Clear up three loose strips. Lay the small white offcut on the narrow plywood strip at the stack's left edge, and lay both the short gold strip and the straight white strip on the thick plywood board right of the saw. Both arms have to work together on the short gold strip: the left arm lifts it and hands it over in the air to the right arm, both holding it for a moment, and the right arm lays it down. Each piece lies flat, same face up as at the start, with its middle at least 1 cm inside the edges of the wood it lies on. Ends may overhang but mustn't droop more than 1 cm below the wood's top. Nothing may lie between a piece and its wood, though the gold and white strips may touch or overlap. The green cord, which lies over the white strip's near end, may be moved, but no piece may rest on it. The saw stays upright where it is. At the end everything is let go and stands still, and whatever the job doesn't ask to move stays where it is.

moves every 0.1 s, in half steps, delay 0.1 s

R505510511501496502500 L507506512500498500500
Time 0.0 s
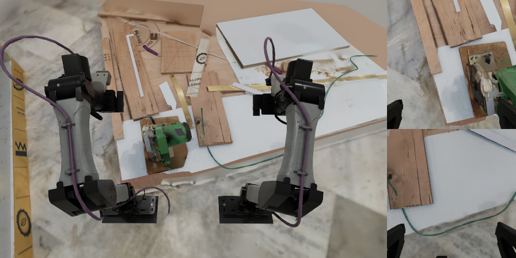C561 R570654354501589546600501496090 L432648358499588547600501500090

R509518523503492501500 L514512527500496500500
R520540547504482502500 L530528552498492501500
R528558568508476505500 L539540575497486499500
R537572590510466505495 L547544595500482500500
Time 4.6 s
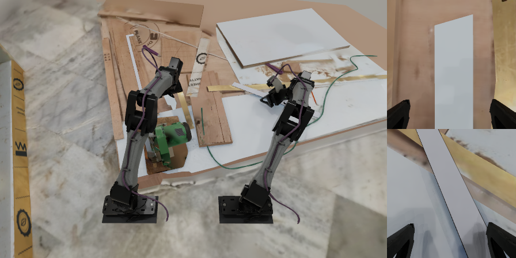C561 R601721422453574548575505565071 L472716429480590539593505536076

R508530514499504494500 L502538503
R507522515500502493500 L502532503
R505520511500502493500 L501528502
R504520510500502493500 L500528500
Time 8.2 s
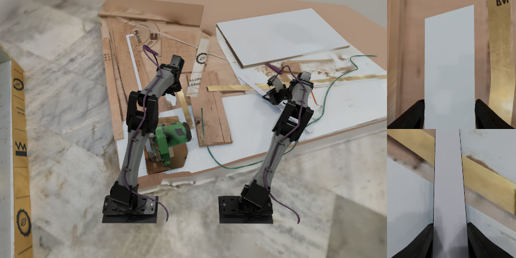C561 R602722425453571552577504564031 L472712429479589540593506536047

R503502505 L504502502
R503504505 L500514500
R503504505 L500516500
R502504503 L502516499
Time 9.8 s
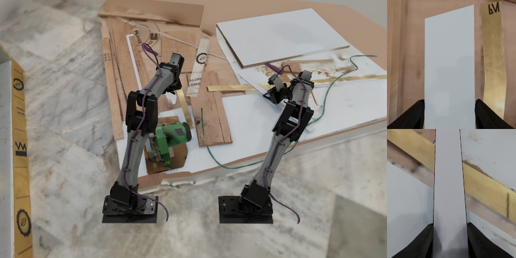C561 R603720426454570554577502564031 L473710430480589541593505536047

R498510497
R484492505501500497500 L493492497
R470474512503500498500 L488486496502500499500
R439470524 L481480493
R414450537507500496500 L474470492505500497500
R397432547510502494500 L469454496510500496500
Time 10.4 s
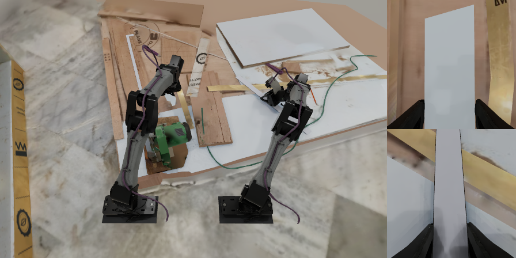C561 R599725425452571552577506564031 L472714429479590538593507535047

R396428548512504493500 L467440499514502496500
R420434533512508493500 L467432504516502495500
R444442520512514493500 L467436504514504496500
R463448504509516492500 L463442502514504496500
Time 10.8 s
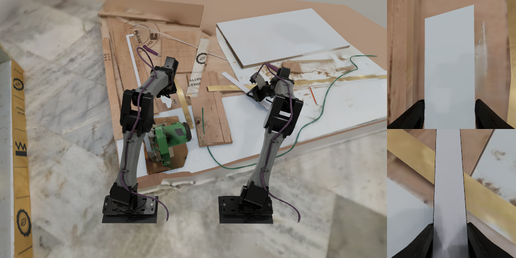C561 R581722429451571550575505566031 L467714426479590538593507535047

R476448499509518492500 L460450496512504497500
R478444495511518491500 L458450493511504498500
R476442491512520493500 L457446496512504497500
R471442487512518493500 L456444497512504497500
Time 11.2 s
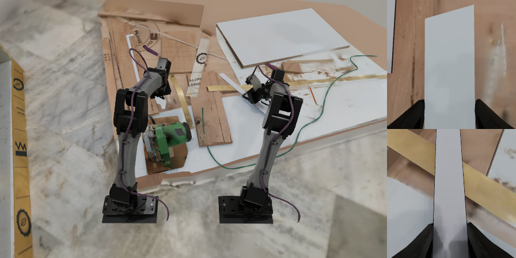C561 R575721424455572552580507560031 L460713424480590538594507534047

R472442485512520493500 L454446493512504497500
R474442481514520492500 L448446492512506497500
R474444476512522493500 L446448489512506497500
R470444474512524493500 L442448489512506497500
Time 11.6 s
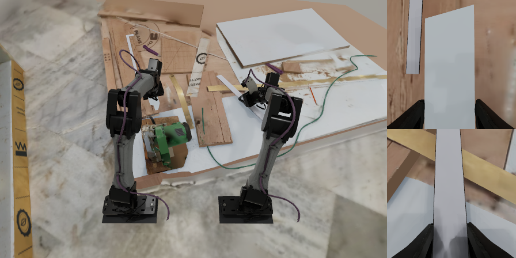C561 R569719417459573554584507554031 L451712421481590538594506533047

R469444472512524493500 L442448489512506497500
R466446467512526493500 L442448489513508499500
R465446463512528493500 L443450488513508499500
R462446458512530493500 L444450490513508499500
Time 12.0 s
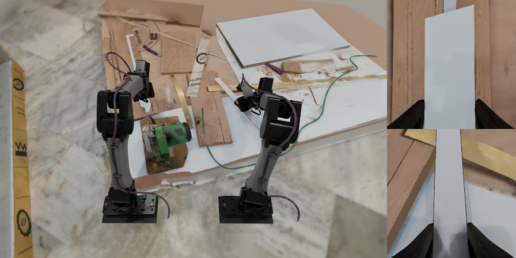C561 R562716408465574557588506547031 L441711417482590539595505532047

R460446454512532493500 L445450492513508499500
R457444449512536493500 L451454493512508497500
R456446445513538494500 L457458491511508498500
R456446440511540495500 L464462492511508498500
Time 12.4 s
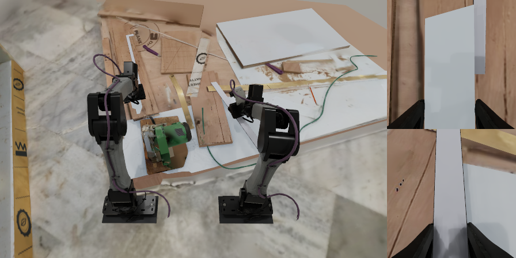C561 R552713396473576559593505537031 L431710415483590539595505530047

R458448439511542495500 L469464491509508499500
R466454448510540496500 L475466494509506499500
R472460454510538496500 L480464498509506499500
R490478469505534497500 L486464500509504499500
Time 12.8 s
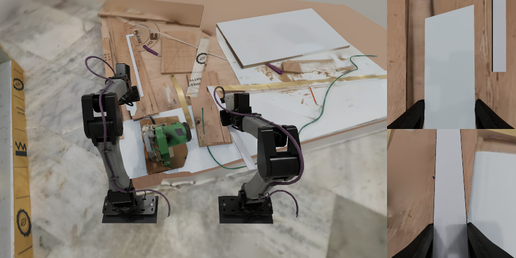C561 R542708384482576562597503525031 L426711412485591539596504528047

R498496473502530496500 L487464498509504499500
R509500485501524497500 L491464501510502501500
R514496492502518496500 L494464501512502500500
R513484502507512496500 L498460504512502500500
